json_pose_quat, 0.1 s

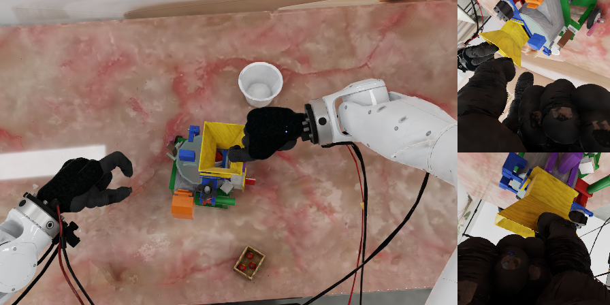R 430 -72 233, -30 48 -83, -20 -88 -43, 0, tips 24 -140 189, 13 -153 189, 8 -122 129, 21 -120 123, 32 -118 111. L 389 128 268, -8 -96 -28, 99 -6 -9, 18, tips -4 127 186, -6 161 189, -1 122 126, 9 123 120, 18 125 100. Camera 79 -20 1214, 34 -3 -94, -9 -100 0
{"right": {"position": [0.430, -0.072, 0.233], "rotation": [0.238, -0.954, 0.060, 0.172], "gripper": 0.000, "thumb": [0.024, -0.140, 0.189], "index": [0.013, -0.153, 0.189], "middle": [0.008, -0.122, 0.129], "ring": [0.021, -0.120, 0.123], "little": [0.032, -0.118, 0.111]}, "left": {"position": [0.389, 0.128, 0.268], "rotation": [0.385, 0.564, 0.569, -0.459], "gripper": 0.018, "thumb": [-0.004, 0.127, 0.186], "index": [-0.006, 0.161, 0.189], "middle": [-0.001, 0.122, 0.126], "ring": [0.009, 0.123, 0.120], "little": [0.018, 0.125, 0.100]}}

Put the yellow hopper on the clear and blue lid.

{"right": {"position": [0.431, -0.066, 0.233], "thumb": [0.023, -0.140, 0.189]}, "left": {"position": [0.388, 0.128, 0.268], "gripper": 0.020, "thumb": [-0.003, 0.127, 0.186], "index": [-0.006, 0.160, 0.188], "middle": [-0.001, 0.122, 0.125]}}
